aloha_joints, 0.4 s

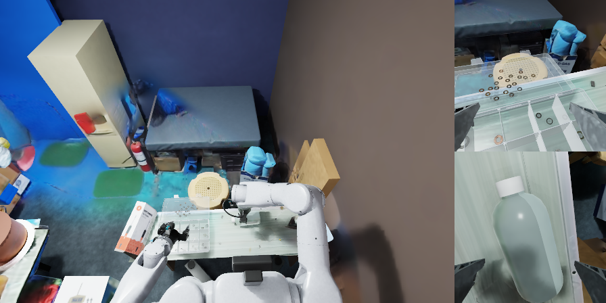R joints 23 -86 -52 -87 95 49 18, 417 -42 102, 7 -13 -99, 97 -20 9, 82. L joints 163 -29 -131 -132 -65 18 5, 348 296 147, 77 -23 -60, -27 -96 3, 83. Camera -84 77 1257, 63 -2 -78, -4 -100 0
[2.839, -0.501, -2.280, -2.302, -1.134, 0.314, 0.093, 1.00, 0.406, -1.506, -0.915, -1.523, 1.653, 0.850, 0.306, 0.99]

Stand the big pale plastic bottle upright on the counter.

[2.839, -0.501, -2.280, -2.302, -1.134, 0.314, 0.093, 1.00, 0.429, -1.630, -1.014, -1.463, 1.609, 0.767, 0.440, 0.99]
